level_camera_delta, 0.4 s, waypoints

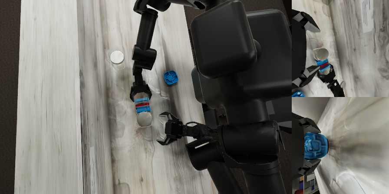R -23 973 167, 10 71 -70, 99 0 15, 89. L 55 773 0, -76 64 9, 12 1 99, 107. Camera 1024, 0 98 19, 100 0 0

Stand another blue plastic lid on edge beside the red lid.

R502514492500500500489 L500500500
